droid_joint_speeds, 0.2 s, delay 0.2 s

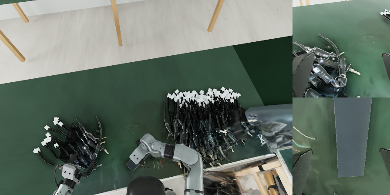R joints -100 -27 83 7 10 28 74, 263 12 68, -8 6 -99, 73 68 -1, 82. L joints -7 23 65 -37 -5 58 -81, 221 286 158, 90 -34 -26, -34 -94 6, 82. Camera 74 16 1054, 45 -1 -89, -1 -100 1

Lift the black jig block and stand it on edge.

[-0.04, 0.12, 0.06, 0.16, -0.01, -0.12, 0.02, 0.00, 0.00, 0.00, 0.00, 0.00, 0.00, 0.00, 0.00, 0.00]
